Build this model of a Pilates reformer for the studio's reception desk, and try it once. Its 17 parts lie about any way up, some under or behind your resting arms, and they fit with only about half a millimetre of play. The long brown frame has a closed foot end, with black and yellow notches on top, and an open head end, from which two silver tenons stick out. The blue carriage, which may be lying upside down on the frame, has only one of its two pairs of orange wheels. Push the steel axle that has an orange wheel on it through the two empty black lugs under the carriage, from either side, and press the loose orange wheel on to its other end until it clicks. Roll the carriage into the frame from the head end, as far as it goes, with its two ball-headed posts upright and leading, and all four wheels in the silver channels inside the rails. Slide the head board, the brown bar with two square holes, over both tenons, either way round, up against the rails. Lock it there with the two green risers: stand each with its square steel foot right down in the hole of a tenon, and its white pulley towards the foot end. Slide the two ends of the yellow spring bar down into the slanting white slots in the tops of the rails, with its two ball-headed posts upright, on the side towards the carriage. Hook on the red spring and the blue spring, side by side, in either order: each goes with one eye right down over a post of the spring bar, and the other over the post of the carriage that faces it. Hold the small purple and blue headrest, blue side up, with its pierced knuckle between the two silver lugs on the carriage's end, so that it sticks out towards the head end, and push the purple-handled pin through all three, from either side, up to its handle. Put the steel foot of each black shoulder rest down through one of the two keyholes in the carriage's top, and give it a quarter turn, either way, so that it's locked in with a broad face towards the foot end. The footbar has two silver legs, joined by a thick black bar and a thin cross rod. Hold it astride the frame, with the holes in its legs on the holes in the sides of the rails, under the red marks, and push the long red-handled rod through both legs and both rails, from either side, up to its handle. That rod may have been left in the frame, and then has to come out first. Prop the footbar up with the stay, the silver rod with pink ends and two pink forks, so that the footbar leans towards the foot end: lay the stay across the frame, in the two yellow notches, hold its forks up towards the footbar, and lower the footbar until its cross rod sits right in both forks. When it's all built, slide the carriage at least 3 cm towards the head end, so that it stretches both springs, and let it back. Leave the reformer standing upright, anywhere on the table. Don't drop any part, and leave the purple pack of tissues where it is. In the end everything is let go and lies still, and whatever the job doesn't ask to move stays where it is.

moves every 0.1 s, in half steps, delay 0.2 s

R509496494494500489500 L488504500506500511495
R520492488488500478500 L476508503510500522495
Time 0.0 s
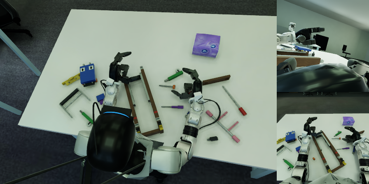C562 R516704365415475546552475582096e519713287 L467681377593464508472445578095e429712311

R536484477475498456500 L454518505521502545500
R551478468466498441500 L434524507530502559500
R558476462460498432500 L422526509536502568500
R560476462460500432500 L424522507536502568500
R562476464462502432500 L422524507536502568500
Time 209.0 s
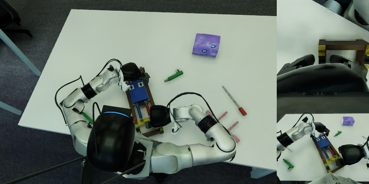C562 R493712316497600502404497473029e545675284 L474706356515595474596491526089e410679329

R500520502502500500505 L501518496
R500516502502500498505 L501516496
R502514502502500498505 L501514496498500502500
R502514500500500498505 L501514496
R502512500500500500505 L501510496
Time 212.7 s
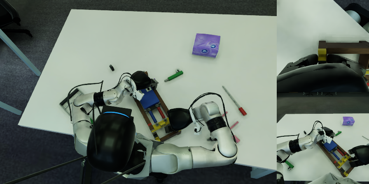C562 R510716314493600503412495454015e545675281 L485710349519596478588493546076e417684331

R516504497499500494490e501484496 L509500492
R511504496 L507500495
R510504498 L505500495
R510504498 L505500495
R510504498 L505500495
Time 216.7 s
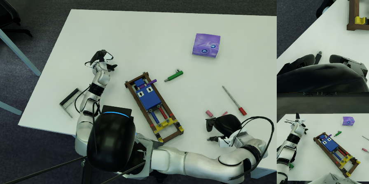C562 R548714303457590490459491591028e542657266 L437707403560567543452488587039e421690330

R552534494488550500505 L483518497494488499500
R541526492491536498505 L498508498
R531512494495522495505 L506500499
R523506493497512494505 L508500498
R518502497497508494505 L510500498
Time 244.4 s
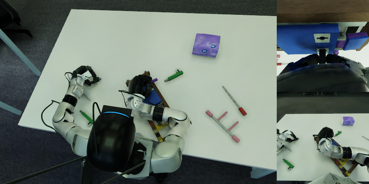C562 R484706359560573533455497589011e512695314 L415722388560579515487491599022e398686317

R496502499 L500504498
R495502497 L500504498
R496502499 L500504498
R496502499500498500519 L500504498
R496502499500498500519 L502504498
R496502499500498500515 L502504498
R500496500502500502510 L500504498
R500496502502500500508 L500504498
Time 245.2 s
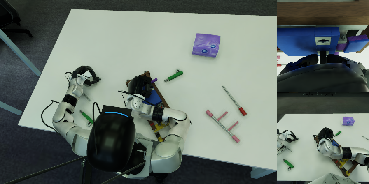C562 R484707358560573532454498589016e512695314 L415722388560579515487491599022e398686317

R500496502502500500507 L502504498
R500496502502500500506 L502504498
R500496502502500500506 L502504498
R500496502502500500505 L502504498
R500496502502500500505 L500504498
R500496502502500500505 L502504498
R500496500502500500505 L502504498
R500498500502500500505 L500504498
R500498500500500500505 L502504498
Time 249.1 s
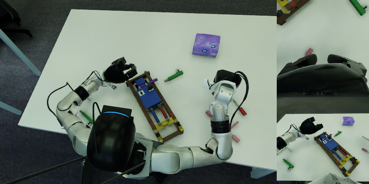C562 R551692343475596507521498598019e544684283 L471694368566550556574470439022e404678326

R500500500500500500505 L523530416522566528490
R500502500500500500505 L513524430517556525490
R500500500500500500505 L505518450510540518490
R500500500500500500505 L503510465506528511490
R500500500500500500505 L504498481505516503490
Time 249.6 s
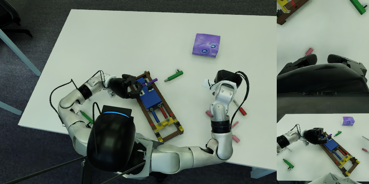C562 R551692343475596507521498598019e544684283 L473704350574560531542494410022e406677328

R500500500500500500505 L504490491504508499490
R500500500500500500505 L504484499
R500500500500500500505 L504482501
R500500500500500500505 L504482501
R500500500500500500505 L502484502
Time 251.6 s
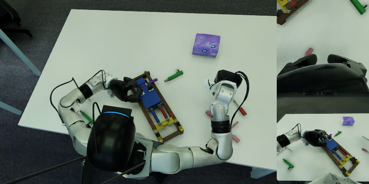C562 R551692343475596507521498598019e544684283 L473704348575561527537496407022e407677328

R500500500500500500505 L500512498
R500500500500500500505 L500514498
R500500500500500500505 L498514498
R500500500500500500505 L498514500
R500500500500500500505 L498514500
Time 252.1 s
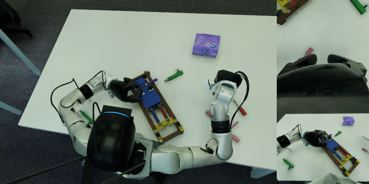C562 R551692343475596507521498598019e544684283 L473705348575560527537495407022e407677328

R500500500500500500505 L498514498
R500500500500500500505 L498514498
R500500500500500500505 L498514498
R500500500500500500505 L498514498
R500500500500500500505 L498516498
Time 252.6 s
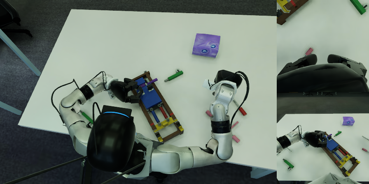C562 R551692343475596507521498598019e544684283 L473706348575560527537495407022e407678328

R500500500500500500505 L498520498
R500500500500500500505 L498522498
R500500500500500500505 L500518498
R500500500500500500505 L500514498
R500500500500500500505 L500510498
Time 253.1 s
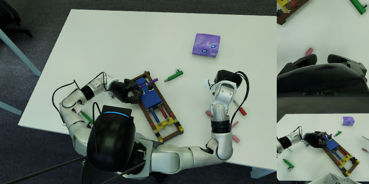C562 R551692343475596507521498598019e544684283 L473708348575560527537495407022e408679328

R500500500500500500505 L500508498
R500500500500500500505 L498508498
R500500500500500500505 L500508498
R500500500500500500505 L500506498
R500500500500500500505
R500500500500500500505
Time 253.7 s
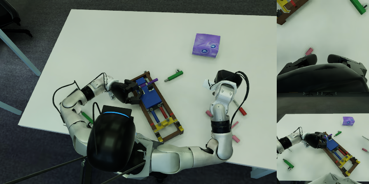C562 R551692343475596507521498598019e544684283 L473709348575561527537495407022e408680328

R500500500500500500505
R500500500500500500505 L500502498498498500517
R500500500500500500505 L500502498498498500517
R500500500500500500505 L500502500498500500514
R500500500500500500505 L500498500500500500509
R500500500500500500505 L498498500500500500507
R500500500500500500505 L500496502500500500506
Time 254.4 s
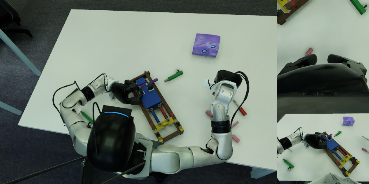C562 R551692343475596507521498598019e544684283 L473710348574561527537495407028e408680328

R500500500500500500505 L500498502500500500506
R500500500500500500505 L500498502500500500505
R500500500500500500505 L500498500500500498505
R500500500500500500505 L500498500500500498505
R500500500500500500505 L500498500500500500505
R500500500500500500505 L500500500500500500505
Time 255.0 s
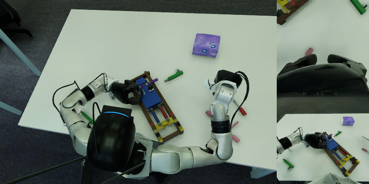C562 R551692343475596507521498598019e544684283 L473710348574561527537495407029e408679328

R500500500500500500505 L500500500500500500505
R500500500500500500505 L500498502499500504505
R500500500500500500505 L502498502496500511505
R500500500500500500505 L502500502490500522505
R500500500500500500505 L502504500485498529505
R500500500500500500505 L502506500484498534500
R500500500500500500505 L502506500483498536500
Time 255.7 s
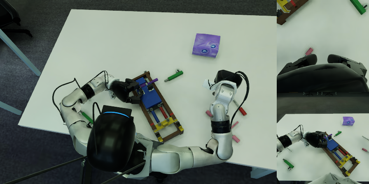C562 R551692343475596507521498598019e544684283 L473708348568569525538496407029e409676329

R500500500500500500505 L500506500484500532500
R500500500500500500505 L498506500485498527500
R500500500500500500505 L498506500490498520500
R500500500500500500505 L498504502493498516500
R500500500500500500505 L498504502496500509500
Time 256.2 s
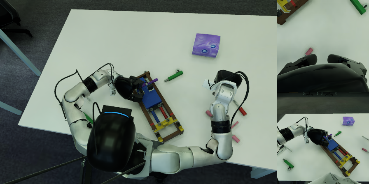C562 R551692343475596507521498598019e544684283 L473708348553583518538495408029e413672332

R500500500500500500505
R500500500500500500505 L500502500500500502469
R500500500500500500505 L500500500500500500469
R500500500500500500505 L500500500500500500479
R500500500500500500505 L500500502500500500481
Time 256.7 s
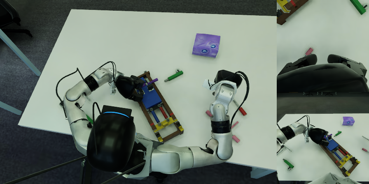C562 R551692343475596507521498598019e544684283 L473708348549586516539495408023e415671333

R500500500500500500505 L500500500500500500481
R500500500500500500505 L500500500500500500481
R500500500500500500505
R500500500500500500505
R500500500500500500505
R500500500500500500505
R500500500500500500505 L500500500500492500490
R500500500500500500505 L500500500500486500490
R500500500500500500505 L500500500500472500490
R500500500500500500505 L502500498500462500490
R500500500500500500505 L502500498500456500490
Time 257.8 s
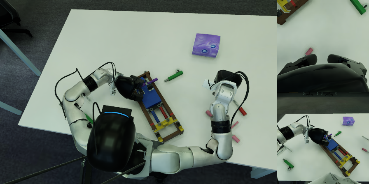C562 R551692343475596507521498598020e544684283 L473708348547586519545495411023e413671332

R500500500500500500505 L502500498498454500490
R500500500500500500505 L504500497498456498490
R500500500500500500505 L502498498500454498490
R500500500500500500505 L502500498500454500490
R500500500500500500505 L502500498500454500490
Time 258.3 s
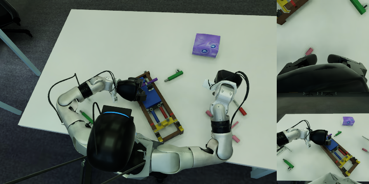C562 R551692343475596507521498598020e544684283 L475708348538586534573495432023e406673328

R500500500500500500505 L500502500498454500490
R500500500500500500505 L500500500498454500490
R500500500500500500505 L500500498498454500490
R500500500500500500505 L500500498500454500490
R500500500500500500505 L498500498500454500490
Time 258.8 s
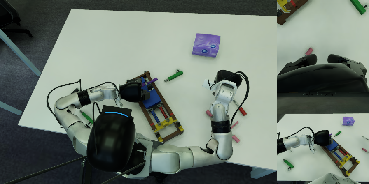C562 R551692343475596507521498598020e544684283 L477708349523586545592496461023e404676326

R500500500500500500505 L498500500502454500490
R500500500500500500505 L500500498502454500490
R500500500500500500505 L498500498502454500490
R500500500500500500505 L498500498502454500490
R500500500500500500505 L498500498502454500490e538546505
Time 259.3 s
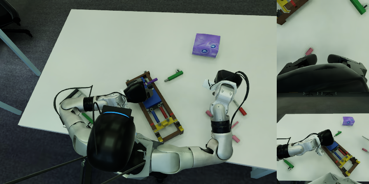C562 R551692343475596507521498598020e544684283 L478708349507587549600495494023e408683327

R500500500500500500505 L498498498502454498490e544544506
R500500500500500500505 L496498501502454500490
R500500500500500500505 L494500501502458500490
R500500500500500500505 L494500501504464499490
R500500500500500500505 L494500501504474499490
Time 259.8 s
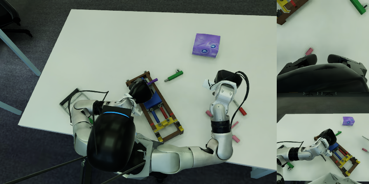C562 R551692343475596507521498598020e544684283 L480708350492587548597495524023e416690329

R500500500500500500505 L494500501504480501490
R500500500500500500505 L496500501502490502490
R500500500500500500505
R500500500500500500505
R500500500500500500505
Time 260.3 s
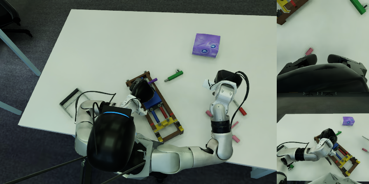C562 R551692343475596507521498598020e544684283 L480708351484587547592495539023e421692329

R500500500500500500505
R500500500500500500505 L498500498502498500517
R500500500500500500505 L498500498502498498517
R500500500500500500505 L500498498500500498514
R500500500500500500505 L502500498500502500509
R500500500500500500505 L502500498500502500507
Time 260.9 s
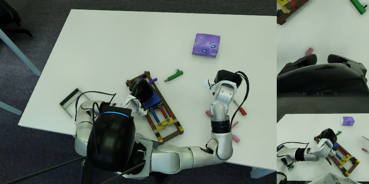C562 R551692343475596507521498598020e544684283 L479708352483586548591495540027e421692329

R500500500500500500505 L502500500500502500506
R500500500500500500505 L502500500500502500505
R500500500500500500505 L502500500500502500505
R500500500500500500505 L502500500500500500505
R500500500500500500505 L502498500500500500505
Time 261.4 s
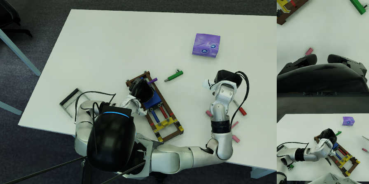C562 R551692343475596507521498598020e544684283 L479708351484586548592495540029e421692329

R500500500500500500505 L500498500500500500505
R500500500500500500505 L500500500500500500505
R500500500500500500505 L500498500500500500505
R500500500500500500505 L500498500500500498505
R500500500500500500505 L500500500500500500505
R500500500500500500505 L503476493
R500500500500500500505 L504452487500498498500
R500500500500500500505 L457462488482480481500
R500500500500500500505 L405486494465462466500
R500500500500500500505 L370508501455448456500
R500500500500500500505 L372510500458446449500
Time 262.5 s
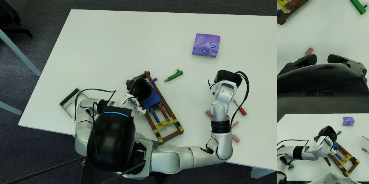C562 R551692343475596507521498598020e544684283 L472703351485591538586493550029e417689327

R500500500500500500505 L374514502463444448500
R500500500500500500505 L371512505467440447500
R500500500500500500505 L371512507474436450500e426492400
R500500500500500500505 L370510511478434451500e444498399
R500500500500500500505 L366508514487432454500
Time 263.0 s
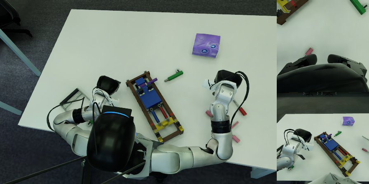C562 R551692343475596507521498598020e544684283 L442707352509599505551491585030e396689311

R500500500500500500505 L355502520492426459500
R500500500500500500505 L353504520497424462500
R500500500500500500505 L349508519499422465500
R500500500500500500505 L342514514503420471500
R500500500500500500505 L339518509505418475500
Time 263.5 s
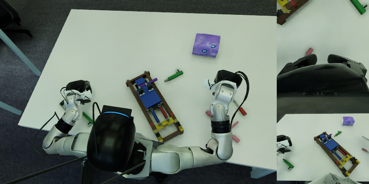C562 R551692343475596507521498598020e544684283 L411710357537592508495493600030e389692294

R500500500500500500505 L356520505507426482500
R500500500500500500505 L372518502506434487500
R500500500500500500505 L406514500505454493500
R500500500500500500505 L430510497503466495500
R500500500500500500505 L462506495500482500500
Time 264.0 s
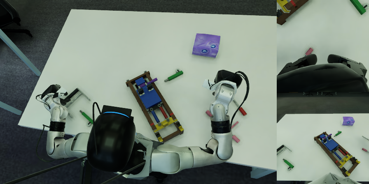C562 R551692343475596507521498598020e544684283 L383713361541586531449493586030e391695291

R500500500500500500505 L481502498500492502500
R500500500500500500505 L491500496
R500500500500500500505 L493500497
R500500500500500500505 L493500497
R500500500500500500505 L493500497
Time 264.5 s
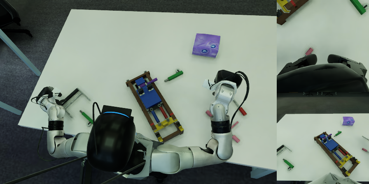C562 R551692343475596507521498598020e544684283 L376714361539584537440493580030e391696292

R500500500500500500505 L495500497
R500500500500500500505 L495500497
R500500500500500500505
R500500500500500500505
R500500500500500500505
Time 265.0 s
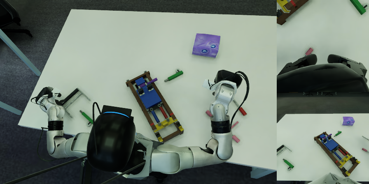C562 R551692343475596507521498598020e544684283 L375714361538585537440493579030e391696292

R500500500500500500505
R500500500500500500505 L502506502
R500500500500500500505 L504514501
R500500500500500500505 L507524503
R500500500500500500505 L509530504
R500500500500500500505 L509530506
R500500500500500500505 L507520505
R500500500500500500505 L507518503498502500490
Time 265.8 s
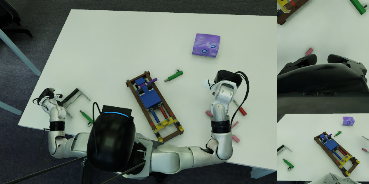C562 R551692343475596507521498598020e544684283 L376718361538585537439492579030e392697292

R500500500500500500505 L507518503498502500490
R500500500500500500505 L507520505498502500494
R500500500500500500505 L507516503
R500500500500500500505 L507514503
R500500500500500500505 L507514503
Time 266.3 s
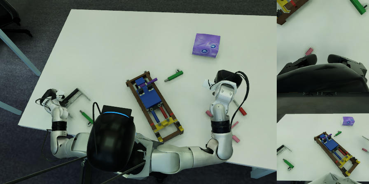C562 R551692343475596507521498598020e544684283 L377721362538585537440493579025e393699292

R500500500500500500505 L505512503
R500500500500500500505 L505506503
R500500500500500500505 L504504501500502500477
R500500500500500500505 L504502501500502500477
R500500500500500500505 L504502501500502500485
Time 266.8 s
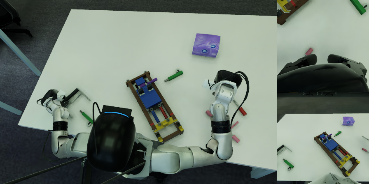C562 R551692343475596507521498598020e544684283 L377723362538585536440493579017e394699292

R500500500500500500505 L504502501500500500488
R500500500500500500505 L504502501500500500488
R500500500500500500505 L504502501500500500488
L504502501
hold
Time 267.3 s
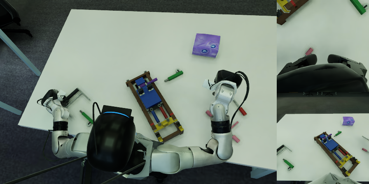C562 R551692343475596507521498598020e544684283 L377723362537585536440492579016e394699292

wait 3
R502486508509504492514 L502478500
R505474513520506486514 L502456502
R509446527541514470513 L520420529514508520490
R513426536555520459509 L535396556526514538490
R516416530563530457508 L564400577538522550490
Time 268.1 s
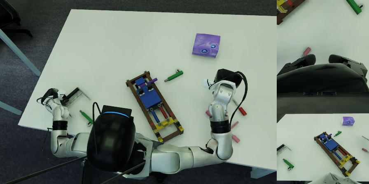C562 R551689345482597517523487596027e543684284 L379717363537585537441491580016e393698295

R518418519565536459506 L577416583543526553490
R499426515568528460506 L596432575546528548490
R479432518569516458506 L603436570548528546490
R439446532560484462505 L613438558550528539490
R413458543550460464505 L615434549554530534490
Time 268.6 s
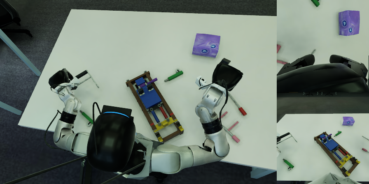C562 R553674351513581557530442576029e542688286 L397700378520581555465453581016e396697303

R388472544541440470505 L621432534555530530490
R375482540537430479505 L623428527556530528490
R370490525533424492505 L629428512558530524490
R370490513533422502505 L631428503559532521490
R375494498529422515505 L630430487562530516490
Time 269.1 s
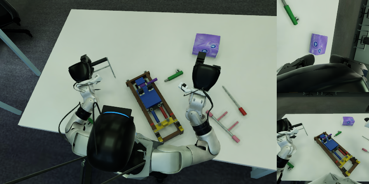C562 R530666360497551586491414551029e537697288 L428684386521555581497418557016e406702312

R378498489525422522505 L632430479562532515490
R398502479519426535505 L627436463563530510490
R411506470513430544505 L627438451565532510490
R429506469509440545505 L623454431566534506490
R441502471508450539505 L619462420568534503490
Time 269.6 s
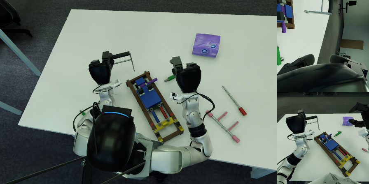C562 R508666358449532579485405529029e532703288 L454672379536521591512402518016e416706316

R457500480506464529505 L603478419559530501490
R468502484502472522505 L585488424551526498490
R478502490500482512505 L560494444538520499490
R485502495499490506505 L545496459526516499490
R489502496500494502505 L524498479515508501490
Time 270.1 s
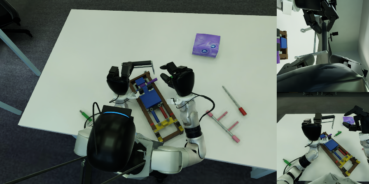C562 R499666354423514562501403522029e528708287 L475666361555483582511404473016e425709315

R491502498500496502505 L514498487506504501490
R491502498500496502505 L507496495
R491502498498496502505 L505496495
R491502498498496502505 L506496497
R493500497500498502505 L506496497
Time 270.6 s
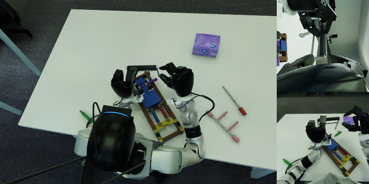C562 R498666353421513561502403522029e527708287 L479666357558477578510407464016e426710314

R498500498500498500505 L506496497
R500500500500500500505
R500500500500500500505
R500500500500500500505
R500500500500500500505
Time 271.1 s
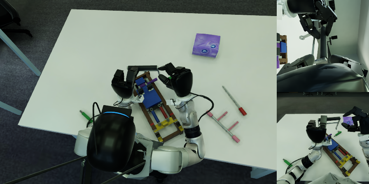C562 R498667353421512559502403523029e527708287 L479666357559476577510407464016e427710314

R498494502500500500505 L504494497
R496490503498500500505 L509488494
R493480505498500500505 L516478489
R491474506498498500505 L521472484
R491474508498498498505 L521470484
R491476508498500498505 L521472484
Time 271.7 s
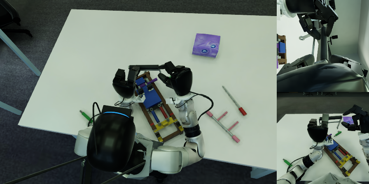C562 R497665354421513560502403523029e527707289 L481663356559476577510407464016e429709315

R493480505498500500505 L516478489
R495484505500500500505 L512482489
R496492503500500500505 L505490495
R496494501500500500505 L502496498
R498498500500500500468
